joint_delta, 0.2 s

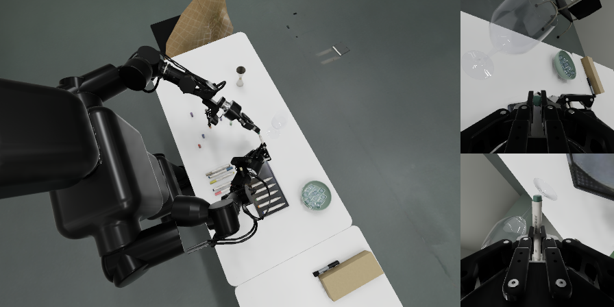R joints 76 0 -58 58 -100 -33 -33, 521 -38 97, 73 58 -34, -64 44 -63, 11. L joints -59 19 -7 -62 -128 10 5, 515 30 150, 55 -69 -47, -23 -66 71, 12. Camera 266 -243 1012, 11 25 -96, 91 -41 0

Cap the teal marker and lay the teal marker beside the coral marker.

R500500500500500500500494 L501488502516500501505488
